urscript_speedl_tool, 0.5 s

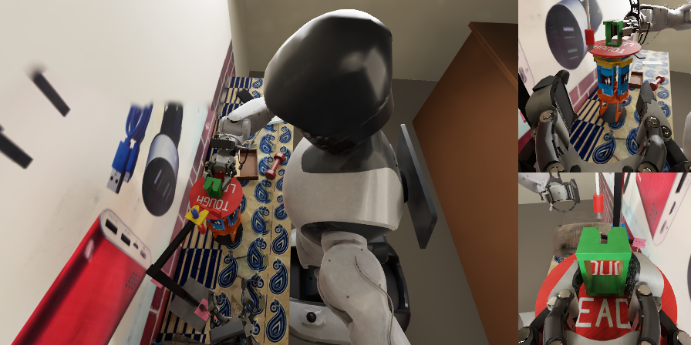R -137 675 417, -21 4 -98, -98 1 21, 48. L -77 680 133, -28 -16 95, 96 0 29, 68. Camera 1055, 0 82 57, 100 0 0

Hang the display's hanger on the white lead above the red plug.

speedl(in_tool([0.005, -0.006, 0.061, -0.01, -0.02, 0.01]), a=5) # right
rq_move(249) # right
speedl(in_tool([0.000, 0.000, 0.000, 0.00, 0.00, 0.00]), a=5) # left
rq_move(111) # left
